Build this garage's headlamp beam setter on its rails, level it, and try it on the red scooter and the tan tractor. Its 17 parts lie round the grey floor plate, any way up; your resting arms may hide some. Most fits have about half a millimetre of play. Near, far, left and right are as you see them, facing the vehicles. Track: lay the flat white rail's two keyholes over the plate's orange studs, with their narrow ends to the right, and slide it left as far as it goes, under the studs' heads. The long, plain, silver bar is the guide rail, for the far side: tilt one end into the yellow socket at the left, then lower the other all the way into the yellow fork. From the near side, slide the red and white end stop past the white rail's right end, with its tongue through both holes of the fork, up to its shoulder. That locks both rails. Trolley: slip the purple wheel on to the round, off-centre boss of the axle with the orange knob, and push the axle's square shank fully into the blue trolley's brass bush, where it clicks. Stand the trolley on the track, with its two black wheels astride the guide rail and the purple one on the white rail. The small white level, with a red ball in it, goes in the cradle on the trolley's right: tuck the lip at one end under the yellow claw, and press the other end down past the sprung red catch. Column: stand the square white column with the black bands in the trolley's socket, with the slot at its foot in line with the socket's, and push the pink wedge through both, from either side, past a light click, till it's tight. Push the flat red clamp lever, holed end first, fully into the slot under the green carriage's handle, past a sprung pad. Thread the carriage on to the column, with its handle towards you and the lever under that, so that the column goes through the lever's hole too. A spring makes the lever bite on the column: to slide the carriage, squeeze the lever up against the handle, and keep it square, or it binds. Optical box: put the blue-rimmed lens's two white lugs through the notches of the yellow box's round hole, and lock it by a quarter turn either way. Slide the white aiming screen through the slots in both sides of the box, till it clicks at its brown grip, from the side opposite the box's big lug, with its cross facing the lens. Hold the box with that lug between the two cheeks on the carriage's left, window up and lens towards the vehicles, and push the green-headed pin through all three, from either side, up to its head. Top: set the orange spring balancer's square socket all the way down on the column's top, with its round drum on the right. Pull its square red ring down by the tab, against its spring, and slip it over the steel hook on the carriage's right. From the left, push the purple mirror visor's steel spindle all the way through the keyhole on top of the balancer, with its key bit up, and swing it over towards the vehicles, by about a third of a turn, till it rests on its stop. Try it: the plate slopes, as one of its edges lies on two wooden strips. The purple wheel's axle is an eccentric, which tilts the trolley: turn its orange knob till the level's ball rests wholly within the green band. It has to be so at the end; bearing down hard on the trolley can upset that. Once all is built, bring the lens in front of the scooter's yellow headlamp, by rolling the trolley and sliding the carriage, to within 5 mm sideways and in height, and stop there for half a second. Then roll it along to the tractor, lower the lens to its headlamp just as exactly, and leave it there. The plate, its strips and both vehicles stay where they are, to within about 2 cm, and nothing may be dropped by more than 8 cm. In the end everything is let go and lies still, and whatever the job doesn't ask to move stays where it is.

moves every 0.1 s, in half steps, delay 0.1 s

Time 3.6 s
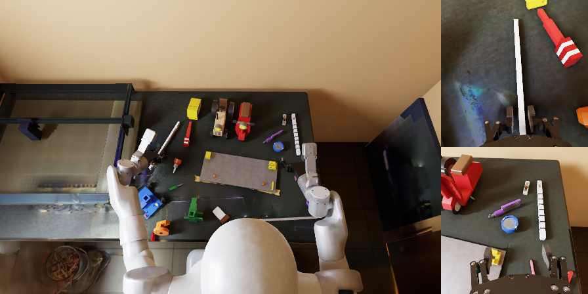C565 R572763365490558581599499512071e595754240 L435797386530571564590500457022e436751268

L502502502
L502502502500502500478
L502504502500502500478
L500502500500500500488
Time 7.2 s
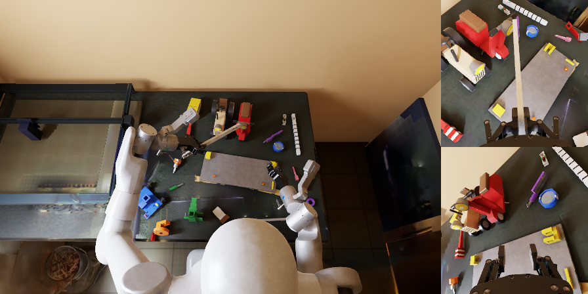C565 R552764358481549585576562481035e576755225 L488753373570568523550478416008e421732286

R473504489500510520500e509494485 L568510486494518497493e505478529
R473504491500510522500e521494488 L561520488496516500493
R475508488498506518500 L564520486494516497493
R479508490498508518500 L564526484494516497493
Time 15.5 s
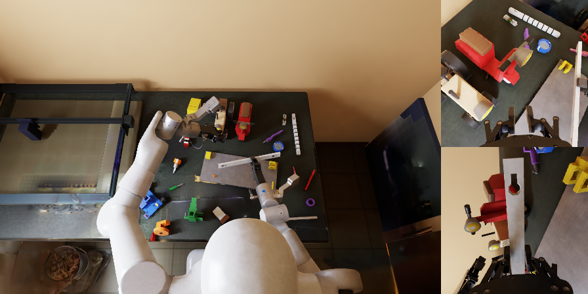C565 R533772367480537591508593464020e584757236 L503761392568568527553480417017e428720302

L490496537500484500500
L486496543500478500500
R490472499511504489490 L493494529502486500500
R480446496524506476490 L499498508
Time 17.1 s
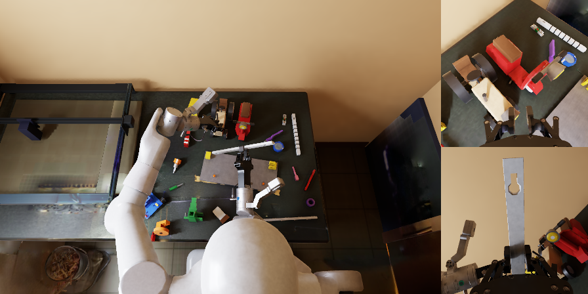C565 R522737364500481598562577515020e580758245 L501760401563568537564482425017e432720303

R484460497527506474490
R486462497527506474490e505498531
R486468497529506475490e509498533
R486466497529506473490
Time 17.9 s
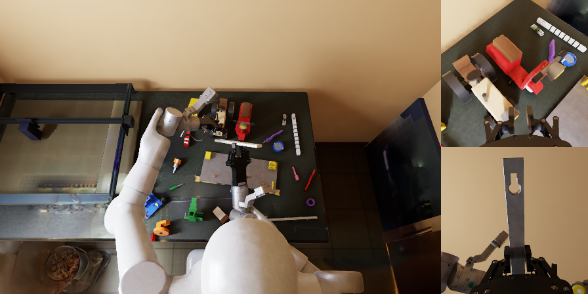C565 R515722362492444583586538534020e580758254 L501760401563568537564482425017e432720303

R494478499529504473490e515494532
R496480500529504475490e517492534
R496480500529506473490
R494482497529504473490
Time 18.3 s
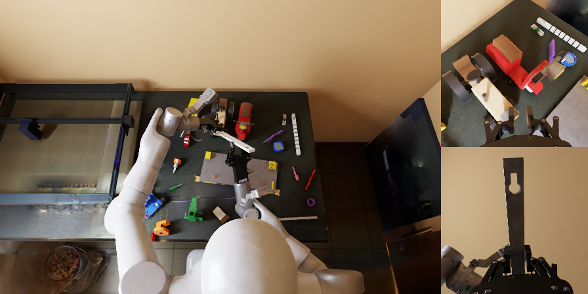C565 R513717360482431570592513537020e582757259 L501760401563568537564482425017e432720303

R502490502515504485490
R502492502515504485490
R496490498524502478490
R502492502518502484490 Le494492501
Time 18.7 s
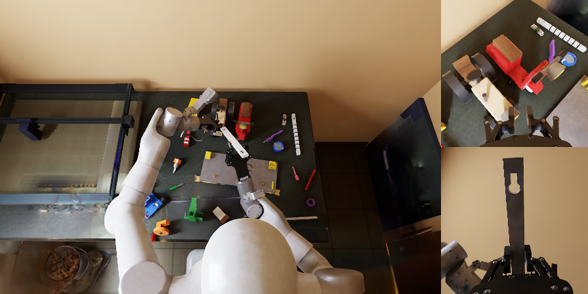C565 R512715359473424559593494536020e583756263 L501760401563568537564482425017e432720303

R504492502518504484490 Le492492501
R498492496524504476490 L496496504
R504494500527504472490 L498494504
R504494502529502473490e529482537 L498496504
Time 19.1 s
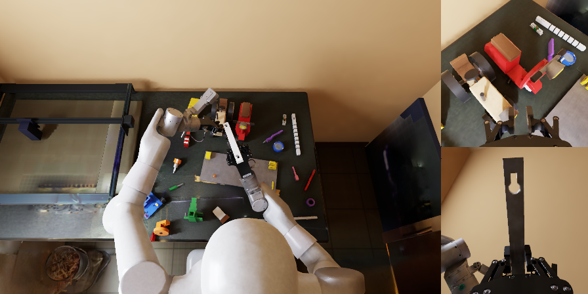C565 R511714358461421547591475532020e586754267 L501761401563568537564482425017e431720304

R502496500529502473490e528478539 L500494504
R500496500529500473490 L500494504
R502498500515500485490 L500494502
R506496505504502496490 L498496502
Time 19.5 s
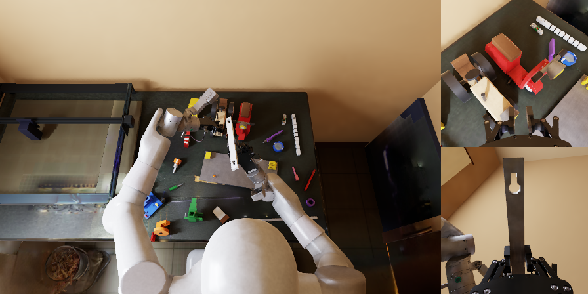C565 R511713357447421532585453525020e590751273 L501760401563568537564482425017e431719304

L500496502
L500496502
L500496502
L500496502
L500496502
L500496502
L500496502
hold
R498502498511500487490
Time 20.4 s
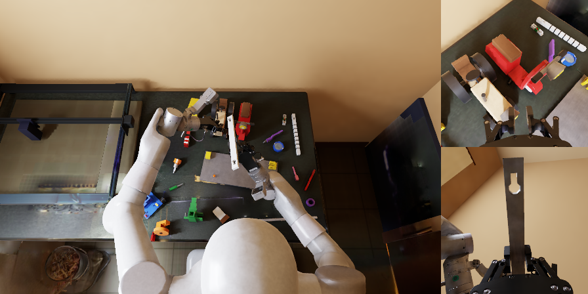C565 R511713358447421531584452524020e591750274 L501760401563568537564482425017e431719304

R498504496522500476490
R504504500527500472490
R504504500527498472490e534466539
R504506500527498472490e540460544
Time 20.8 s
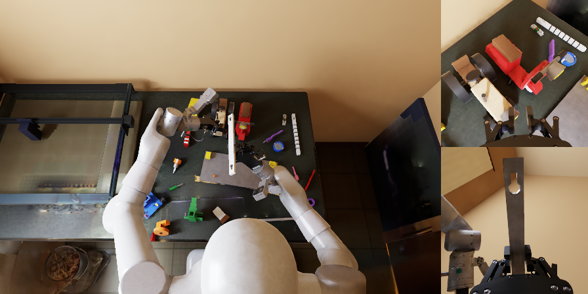C565 R511714356434427520576437516020e594747277 L501760401563568537564482425017e431719304

R500512498527498468490
R502512498527498468490
R504514498527496470490
R506514499525496470490e534450539
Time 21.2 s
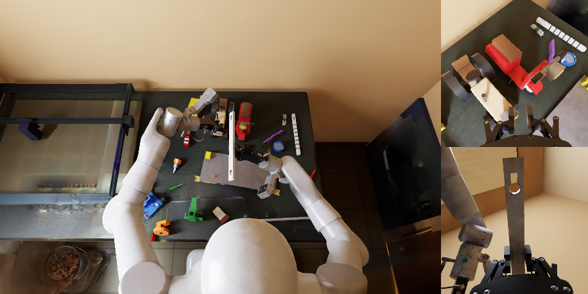C565 R510717355420441505560420503020e600740284 L501760401563568537564482425017e431719304

R504514500525496470490e538442540
R504520498527494466490
R506518501525494468490
R506522499523494470490
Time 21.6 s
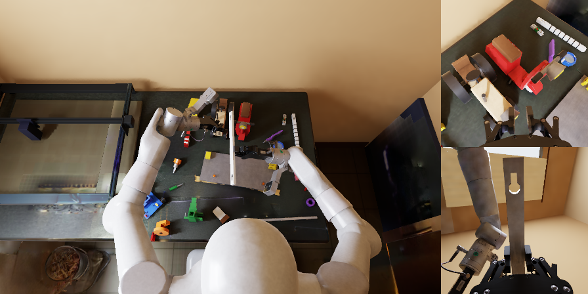C565 R511721354409460493541409489020e606731290 L501760401563568537564482425017e431719304

R506524499523494470490e523446528
R506526499523492470490e523442530
R510526501525492466490
R508526503525494468490
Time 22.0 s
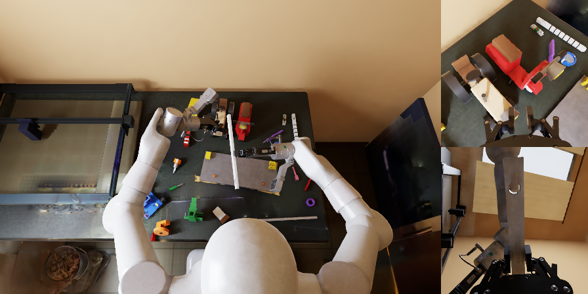C565 R512727353403482483522405476020e610723295 L501760401563568537564482425017e431719304

R508528501523492468490
R508530497523490468490e512448521
R508528499523490470490e510444521
R510532499523490468490
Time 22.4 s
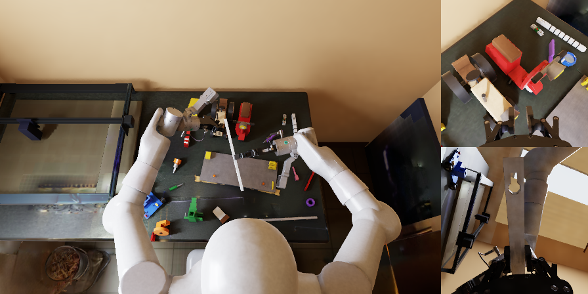C565 R513734353403508476502408461020e612715299 L501760401563568537564482425017e431719304

R508532499523490468490
R508536499521490468490
R508538499521490468490
R508538499521488468490e496450520
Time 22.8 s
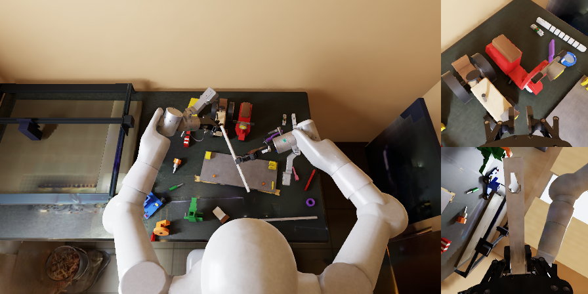C565 R516742352410534473485417446020e612707302 L501760401563568537564482425017e431719304

R506538497519486468490e492446521
R508538499521486468490
R506538499521486468490
R506544499519486468490 Le492492501
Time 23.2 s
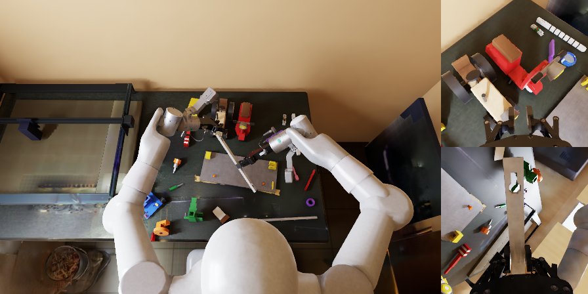C565 R518751352423557472473431433020e611699305 L501760401563568537564482425017e431719304

R506544497519486470490 Le492492501
R506546497519484470490e478462520
R508548497519484468490e474458522
R508546501519482468490
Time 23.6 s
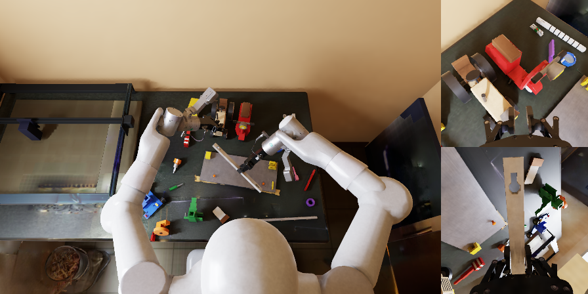C565 R520761351440576474466447422020e607694308 L501760401563568537564482425017e430718304

R506546499519482470490
R506550497519482468490
R507550495519482470490
R506550497517482469490e458474520
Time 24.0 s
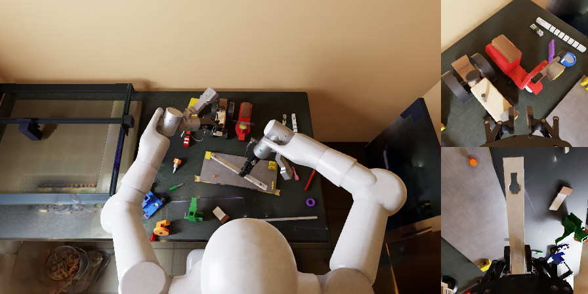C565 R522771352462590481467467412020e601690312 L501760401563568537564482425017e430718304

R508552497517480469490e452472522
R504528500512486481490
R502526500509488485490
R506532503512488483490
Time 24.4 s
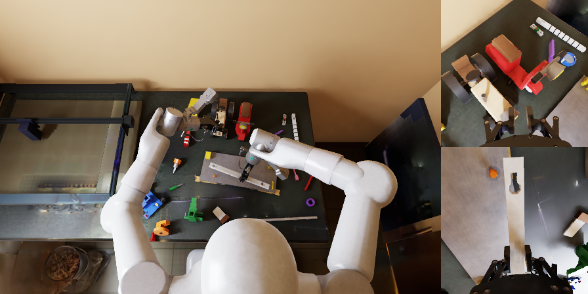C565 R523780351479597487473481406020e594687315 L501760401563568537564482425017e430718304

R504534498510488483490e463484511
R502522496505492488490e471480509
R504514502507492489490
R504514504507494491490
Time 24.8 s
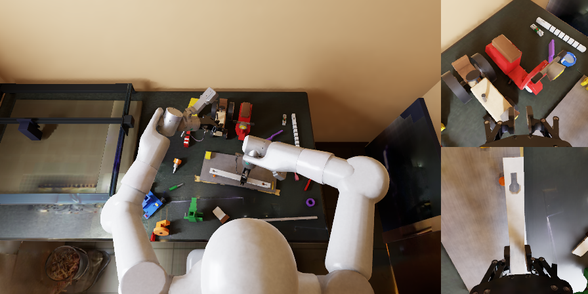C565 R524785351490599491478489403020e589685317 L501760401563568537564482425017e430718304

R504516500505494490490
R504516498505494492490e478484504
R504516498505496492490e475482506
R506510505505494490490
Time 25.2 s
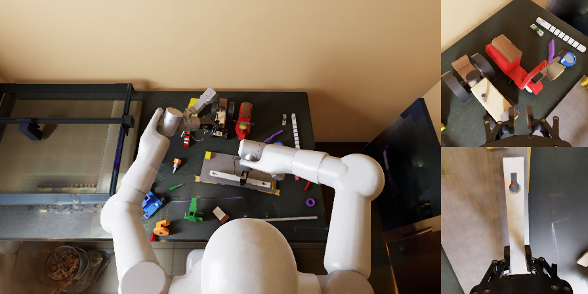C565 R524788351495600495481494402020e586684317 L501760401563568537564482425017e430718304

R502510502505494492490
R502508502504496496490
R504504500
R504504498e490490501
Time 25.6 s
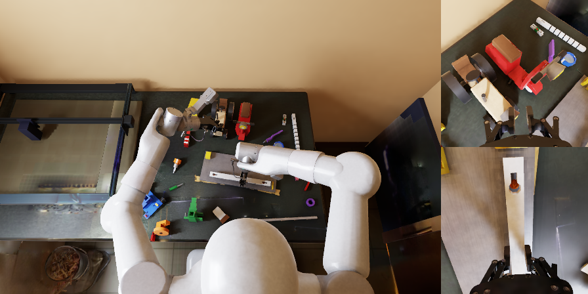C565 R524790352498600497484497401020e583683318 L501760401563568537564482425017e430718304

R504504500e490490501
R504498504
R502498504
hold
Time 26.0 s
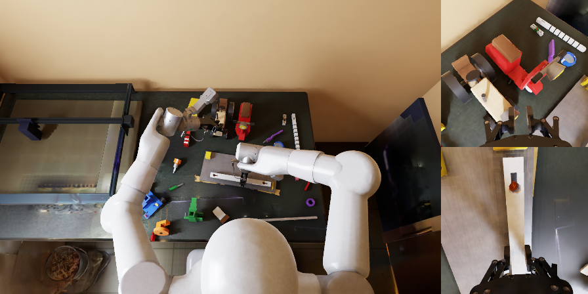C565 R524790351498600497484497401020e582682318 L501760401563568537564482425017e430718304

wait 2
R500500502
R498498504
R500506504
R502512502
R502516500e486498503
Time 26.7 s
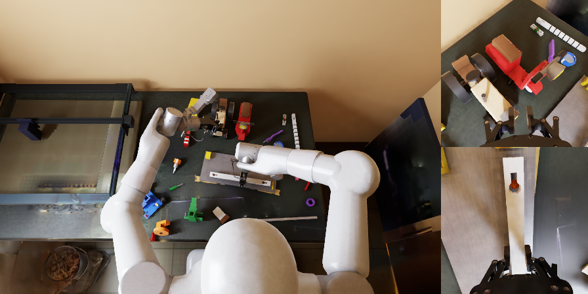C565 R524790352499600497484497401020e581681318 L501760401563568537564482425017e430718304

R500518498e484498502
R500516500
R500516500
R500512502
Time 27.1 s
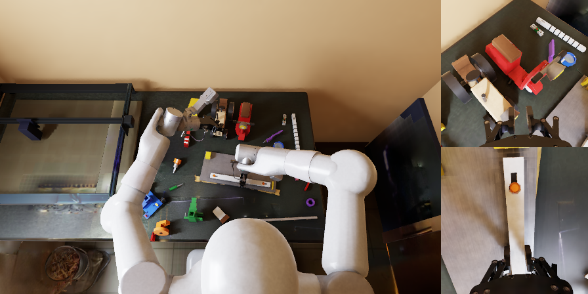C565 R524793352499600497484497401020e580682318 L501760401563568537564482425017e430718304

R502506500
R502504500
R502504498
R502504498
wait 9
R500502500
R498502498
R492502499
R488502501
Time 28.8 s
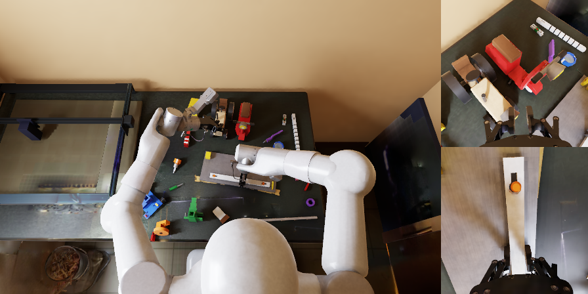C565 R524794352499600498484497401020e579682319 L501760401563568537564482425017e430718304

R488502499
R486502499
R482502498
R484502498
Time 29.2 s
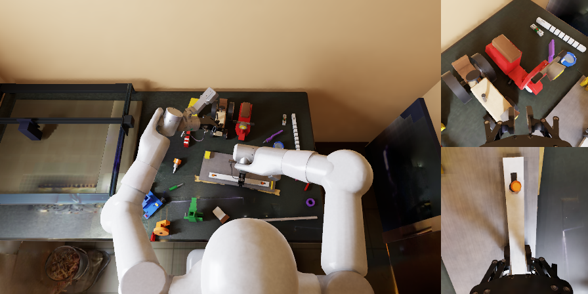C565 R523794353500600498484498401020e578683319 L501760401563568537564482425017e430718304

R488502497
R492502495
R492502495
R492502495
R492502495
R492502495
R492502495
R492502495
R492502495
R494502495
R494502495
R494502495
R494502495
R488502497
R482502500498500502490
R478502500
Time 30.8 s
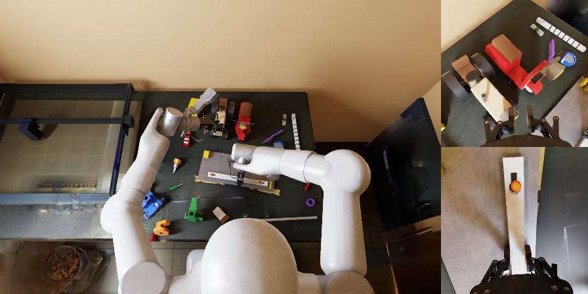C565 R521794353500600498483498401020e576683319 L501760401563568537564482425017e430718304

R480502498
R486502497
R490502495
R492502495
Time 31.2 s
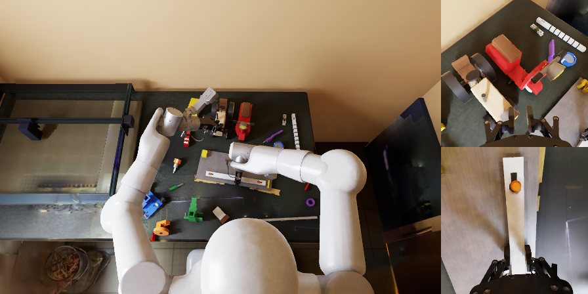C565 R520794354500600498483497401020e574683319 L501760401563568537564482425017e430718304

R492502495
R492502495
R492502495
R492502495
R492502495
R492502495
R492502495
R492502495
R492502495
R492502495
R488502497
R482502498498500500490
R478502500
R482502500
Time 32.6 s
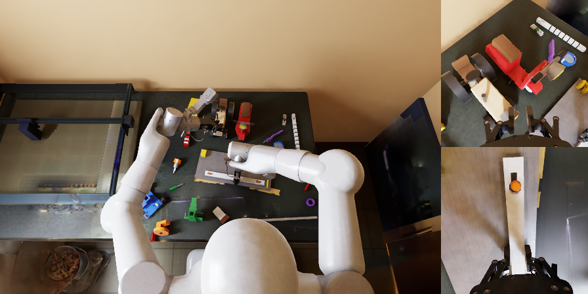C565 R518794354500600497483497402020e573684319 L501760401563568537564482425017e430718304

R490502497
R494500495
R494500497
R494500497
R494500495
R496502498
hold
R496500498
R496500496
R496502498
hold
R496500498
R496500496
R492502499
R486502501
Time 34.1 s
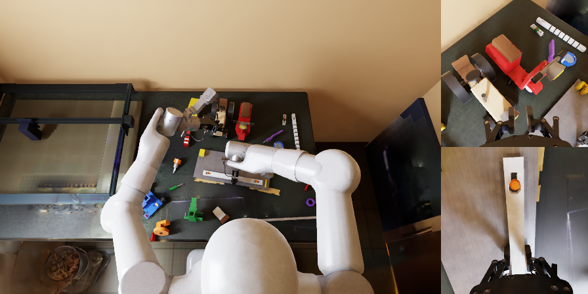C565 R516794354500600497483497402020e571684319 L501760401563568537564482425017e430718304

R482500502
R484502502
R490502501
R494502499
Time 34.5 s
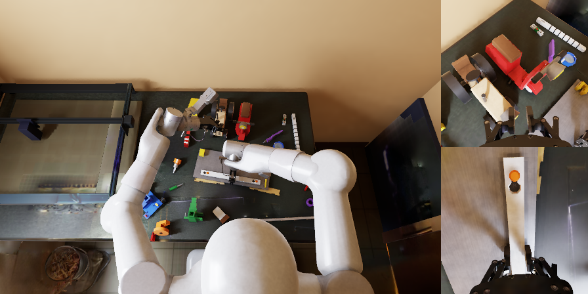C565 R514794355500600496483496402020e569685319 L501760401563568537564482425017e430718304

R496500500
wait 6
R498502498500500500514
R498502498500500500508
R500500498500500500506
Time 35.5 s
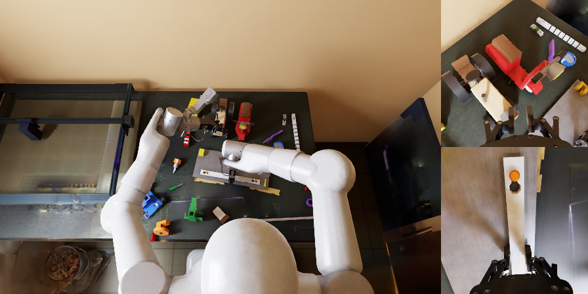C565 R513794355500600497483497401024e568685319 L501760401563568537564482425017e430718304

hold
hold
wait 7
R500470502 L486504481502488502517
R500440502 L469508463504474504517
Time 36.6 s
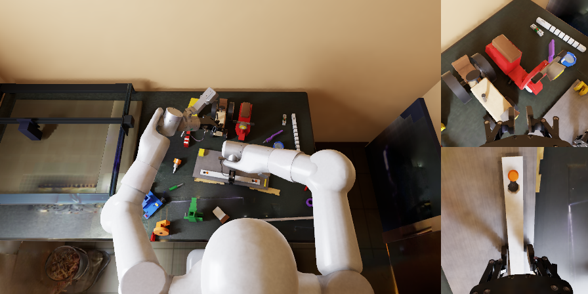C565 R514794354500600496483496401028e568684319 L500760401562568539565483426019e430719303

R499442506 L476512460502480502512
R508472501496512500500 L476518454502482502500
R515494489490524499500 L467522449502478502500
R515502491492524501500 L469528447500480502500
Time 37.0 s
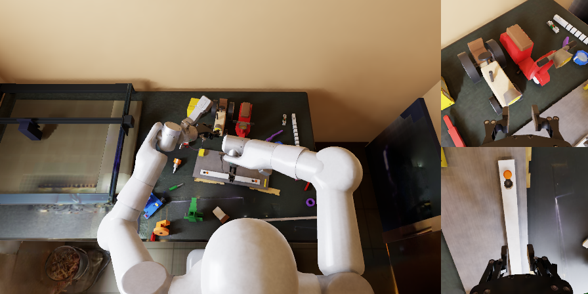C565 R514785354500600494478494403028e571680319 L494761394552569550577487438034e425729292

R517504488490524501500 L471532449500480504500
R522504484488526501500e512496499 L469536447502478504500e488540433
R521504486490524501500e506488499 L473538447500480504500e486532438
R529500493492524497500 L470546455499478506500
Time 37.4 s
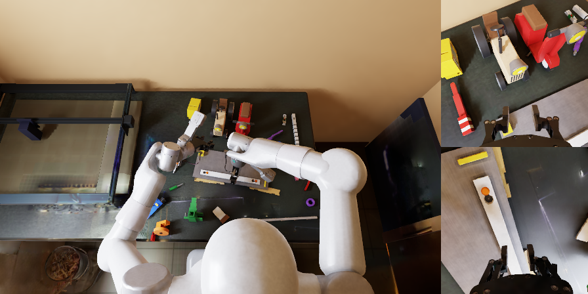C565 R517786351497599486460486409028e574681319 L487768385541570559587491451034e423739279

R531498487488530499500 L472552461499474506500
R523500488490524499500 L485546466500480504500
R528502483490524501500e512484497 L490550479500480504500e515522467
R528502477486530501500e515474495 L485562491499472506500e525524474
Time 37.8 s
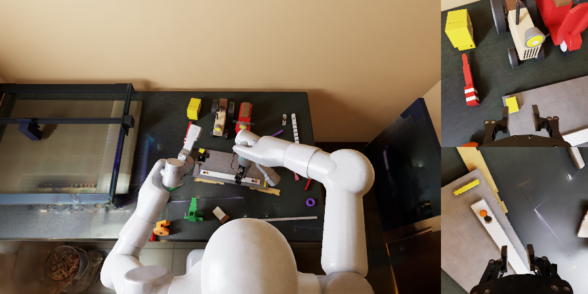C565 R522785348494598480444480419028e578680318 L481776379527571565594496466034e425745269

R533500495494520495500 L497550488498482504500
R531498491492522497500 L506544497498488502500
R536498479488532501500 L501544514499484506500
R550498477486538499500 L505536507498490504500
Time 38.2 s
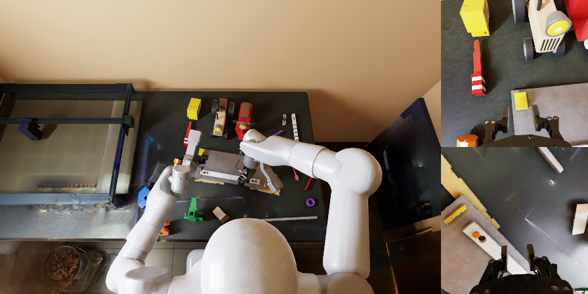C565 R527785344489596474431474433028e582677318 L479785379514571569598500480034e429748267

R550498477486536499500e537480489 L508514499
R548498478486536499500
R550498479486536499500 Le487492507
R550498477486536499500 Le485490509
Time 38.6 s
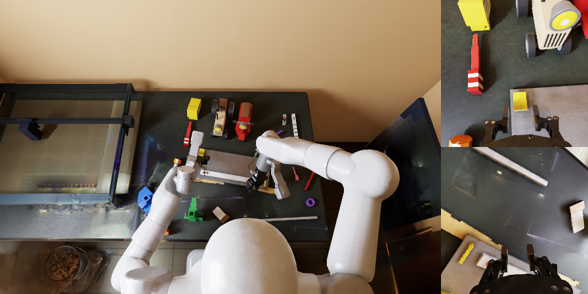C565 R535784339481592467416467457028e590674315 L480789380512572568598500482034e432750267

R551498475486538499500e560500480
R551498475486538499500e567508474
R547498474484538500500
R545500472484538500500
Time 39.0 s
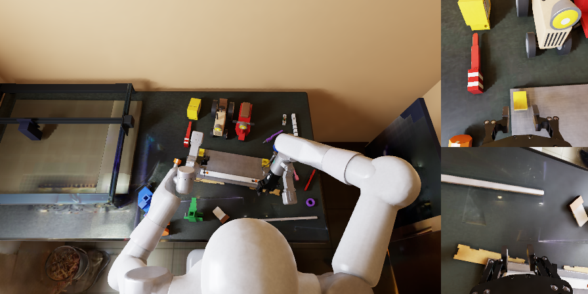C565 R544783333472589463408465485028e601673311 L480789380512572568598500482034e430749268

R549500474486538499500e561506468
R549498474486536499500e568514460
R543500474486538503500 Le489492507
R541502474484538500500 Le487492509
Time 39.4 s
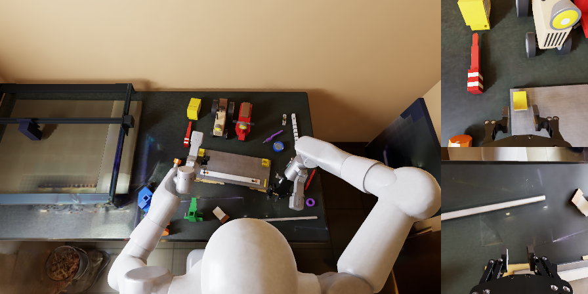C565 R553782328462585462407464513028e611673305 L480789380512572568598500482034e430748268

R545502474484538498500
R540500478486538499500e561520448
R540502476486538499500e568530440
R532502475484540502500
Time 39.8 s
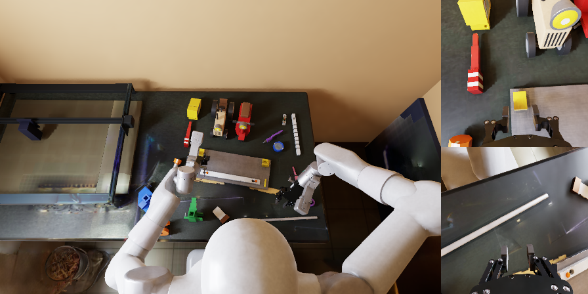C565 R560782323453581465414468541028e621674297 L480789380512572568598500482034e428747269

R532504475484538500500
R532506477484538498500e546524442
R530506479484538498500e548532434
R524506478484540502500
